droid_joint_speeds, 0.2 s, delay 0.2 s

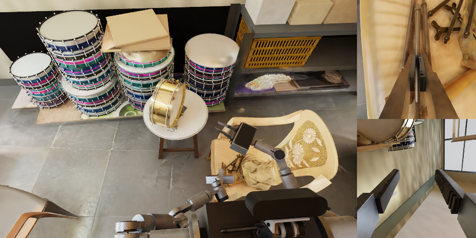R joints 122 -86 -106 -84 78 44 131, 508 -15 473, 56 83 1, -82 56 14, 43. L joints -98 -121 145 -40 28 42 -69, 401 -103 31, 39 -36 -85, -15 -93 32, 5. Camera -46 230 1328, 58 -4 -81, -7 -100 1

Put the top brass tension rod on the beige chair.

[0.00, 0.00, 0.00, 0.00, 0.00, 0.00, 0.00, 0.52, 0.00, 0.00, 0.00, -0.01, 0.00, 0.00, 0.00, 1.00]
